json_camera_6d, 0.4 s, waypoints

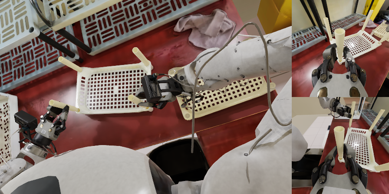R -19 12 767, -85 36 39, -26 -92 29, 18. L -286 34 846, 44 -86 26, 87 34 -36, 19. Camera 862, -29 -21 -93
{"right": {"position": [-0.019, 0.012, 0.767], "rotation": [-0.465, -0.143, -0.874, -0.261, -0.921, 0.290], "gripper": 0.018}, "left": {"position": [-0.286, 0.034, 0.846], "rotation": [-0.218, -0.384, -0.897, 0.871, 0.337, -0.357], "gripper": 0.019}}

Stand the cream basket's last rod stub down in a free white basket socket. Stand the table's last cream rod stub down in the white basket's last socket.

{"right": {"position": [-0.015, 0.015, 0.775], "rotation": [-0.465, -0.144, -0.873, -0.264, -0.919, 0.292], "gripper": 0.000}, "left": {"position": [-0.284, 0.037, 0.855], "rotation": [-0.219, -0.386, -0.896, 0.871, 0.336, -0.358], "gripper": 0.000}}
